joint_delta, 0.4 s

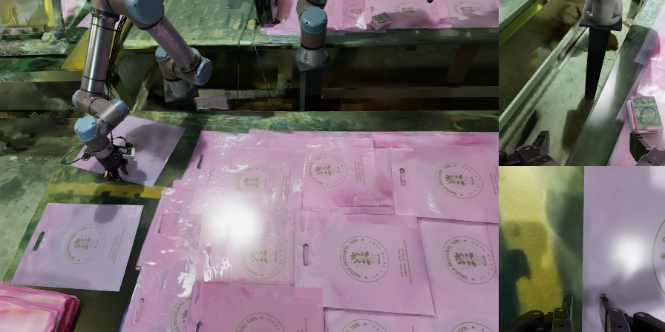R joints 45 -69 115 -137 -90 -103, 463 -610 17, 0 0 -100, -85 53 0, 32. L joints 170 -69 82 -75 -99 -16, -6 835 198, 7 -48 -87, -99 -16 0, 88. Camera 1352 -143 1147, -58 3 -82, 20 97 -11

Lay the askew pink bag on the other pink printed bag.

R501507503491500500499
